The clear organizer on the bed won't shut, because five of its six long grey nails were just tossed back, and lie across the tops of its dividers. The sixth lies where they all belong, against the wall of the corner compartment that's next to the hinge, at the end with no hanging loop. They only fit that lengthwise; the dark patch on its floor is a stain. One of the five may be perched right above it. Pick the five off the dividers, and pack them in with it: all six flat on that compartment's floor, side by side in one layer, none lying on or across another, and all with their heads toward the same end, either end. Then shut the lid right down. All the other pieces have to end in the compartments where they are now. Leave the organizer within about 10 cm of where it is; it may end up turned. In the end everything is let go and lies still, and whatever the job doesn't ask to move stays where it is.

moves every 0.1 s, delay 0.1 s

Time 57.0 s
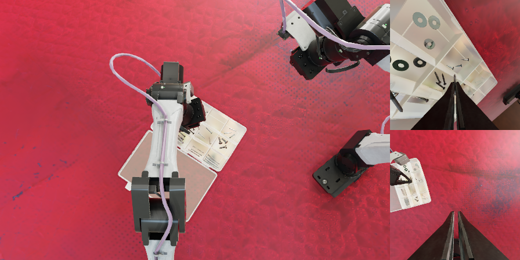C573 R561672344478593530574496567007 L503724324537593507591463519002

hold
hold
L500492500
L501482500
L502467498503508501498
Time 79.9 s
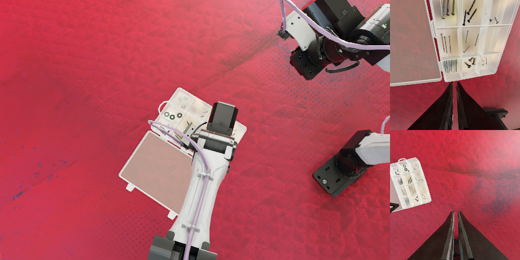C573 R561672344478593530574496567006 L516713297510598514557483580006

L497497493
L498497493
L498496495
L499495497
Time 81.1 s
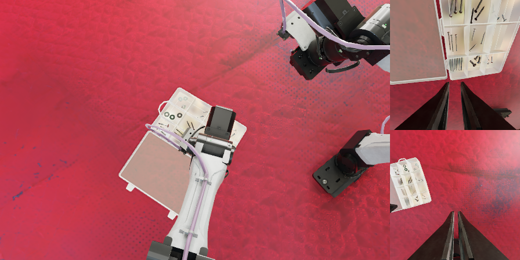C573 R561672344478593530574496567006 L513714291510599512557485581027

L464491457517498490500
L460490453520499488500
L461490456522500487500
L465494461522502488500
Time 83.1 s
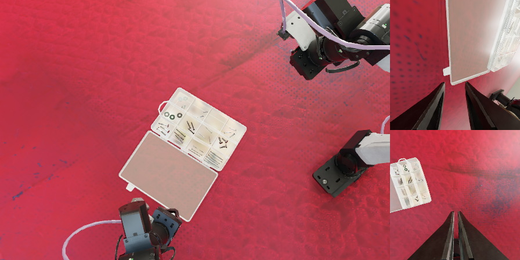C573 R561672344478593530574496567006 L487720258528587541546450574035

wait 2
L499502501
L498505502
L496510503
L495513502
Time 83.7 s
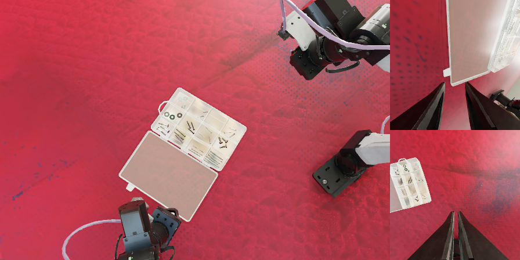C573 R561672344478593530574496567006 L486720258528587541546451574035

L497512501
L499511500
L500510501
L500511500
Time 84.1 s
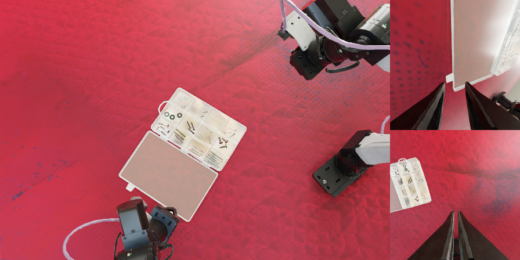C573 R561672344478593530574496567006 L485724259528587541546451574035

L500511499
L500510499
L499510499
L500508499
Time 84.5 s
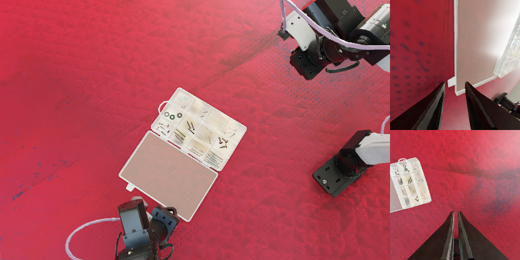C573 R561672344478593530574496567006 L485726260528587541546451574035

L500505498
L501503498
L501503497
L501503497
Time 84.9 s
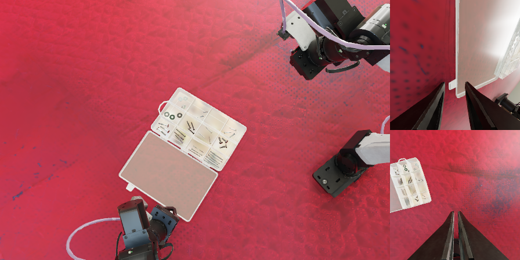C573 R561672344478593530574496567006 L485727260528587541546450573035

L501503496
L501502497
L501501498
hold
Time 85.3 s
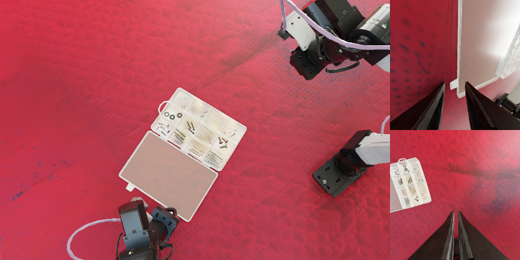C573 R561672344478593530574496567006 L485728259528587541546450573035

hold
L500501499
L500502499
L500503499
L500504499
L500504499
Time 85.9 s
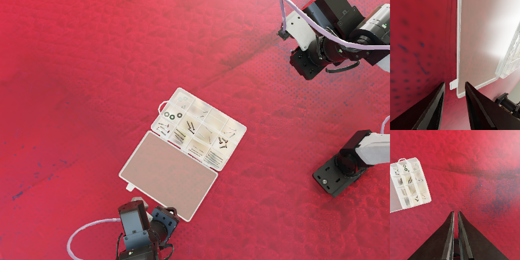C573 R561672344478593530574496567006 L485728260528586542546450573035

L500504498
L500504497
L500504497
L500504497
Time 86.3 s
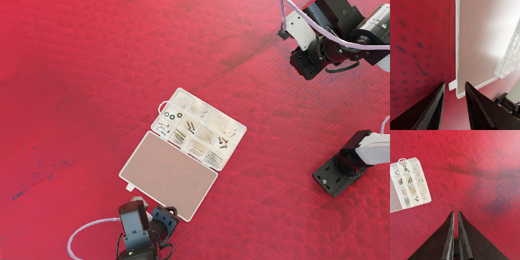C573 R561672344478593530574496567006 L485728260528586542546449572035

L500504497
L500504497
L500503497
L500503497
L502500497
L505497497
L506497500
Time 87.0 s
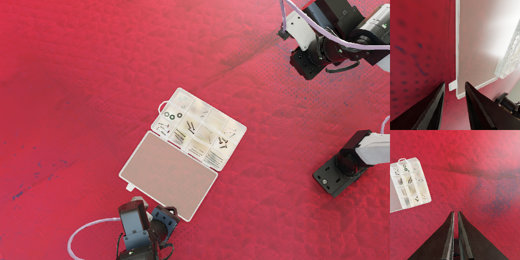C573 R561672344478593530574496567006 L485728260528586542547449572035

L506497503
L505497506
L504497508
L504492509
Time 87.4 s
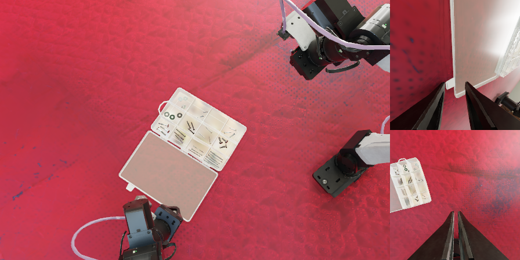C573 R561672344478593530574496567006 L487728260529586541548450572035

L503487510
L503480511
L502474513
L502469515502498501500
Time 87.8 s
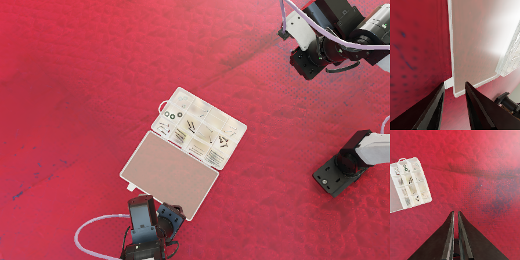C573 R561672344478593530574496567006 L489727261529588538547452574035

L502465515502498501500
L503461516502498501500
L503459516502498501500
L505455517500498502500
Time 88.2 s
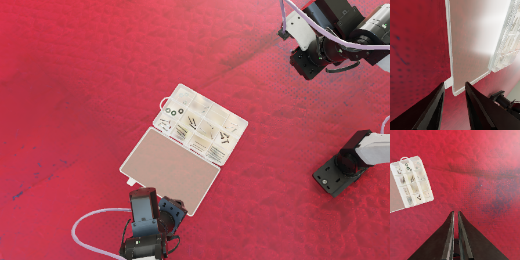C573 R561672344478593530574496567006 L490720264528588538548453574035

L507453518498498503500
L510451522495497505500
L512453523492497506500
L513460524488496507500
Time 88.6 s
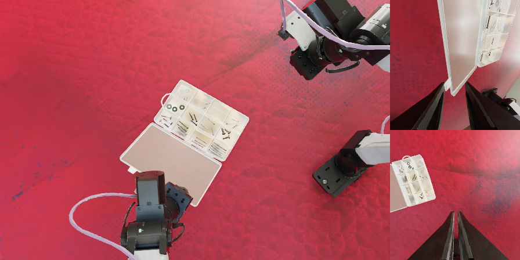C573 R561672344478593530574496567006 L493705272526589537551455573035

L513466523486495509500
L512477520482495511500
L511486517479495514500
L509492515478495515500
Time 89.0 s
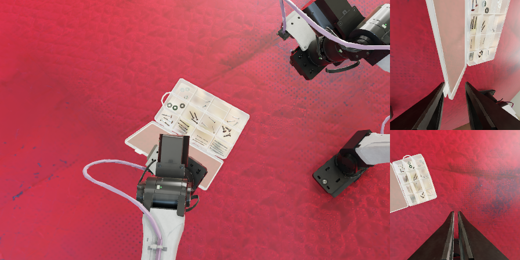C573 R561672344478593530574496567006 L500695283520595525554468578035

L507494514477495516500
L508492515481495514500
L510489518484496512500
L512487518490496508500
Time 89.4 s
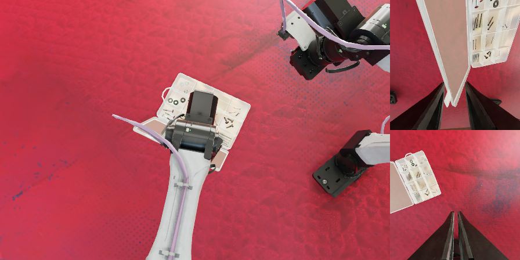C573 R561672344478593530574496567006 L506694294508599507556489582035

L513486517495497505500
L509489509496497504500
L507492508498497502500
L507496508500497501500
